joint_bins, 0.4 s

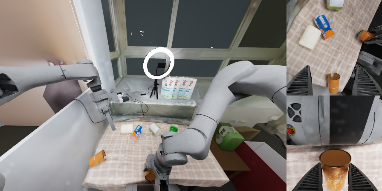R joints 53 -24 -143 -154 -21 -44 48, 233 -34 55, 15 13 -98, 1 99 14, 69. L joints -46 62 96 -108 -34 74 -78, 420 220 222, -21 -26 -94, -83 -46 31, 119. Base. Camera 37 24 668, 86 -2 -50, -1 -100 2

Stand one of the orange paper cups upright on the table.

143 61 106 130 137 177 85 141 128 128 128 128 128 128 128 252 128 128 128
